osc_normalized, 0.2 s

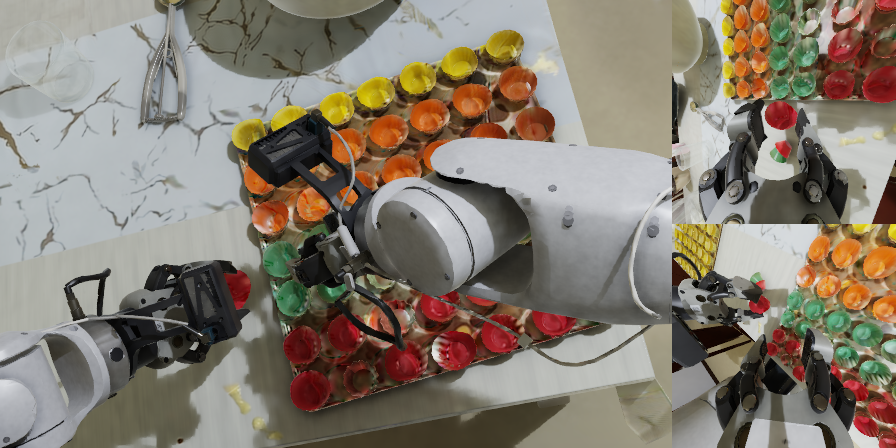R 353 -31 138, 24 64 -73, 49 -73 -47, 51. L 352 81 89, 43 -55 -71, -88 -9 -47, 39. Camera 103 -218 874, 34 20 -92, -15 -95 -27

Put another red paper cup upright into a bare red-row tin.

[-0.011, 0.215, -0.071, 0.107, -0.001, -0.002, 0.13, 0.018, -0.097, 0.026, -0.092, -0.002, 0.185, 0.38]
